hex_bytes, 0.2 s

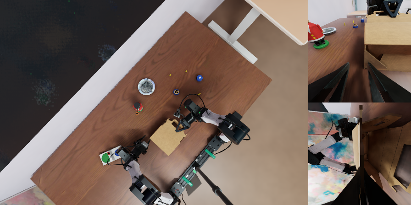R 137 1252 -7, -72 28 -64, 19 96 20, 3. L -59 1307 -65, 59 34 74, 77 4 -63, 40. Camera 1345, -1 99 13, 100 1 0

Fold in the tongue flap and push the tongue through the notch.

7F77FB8088057F8802FFF82A80D83D7EE8147EE958
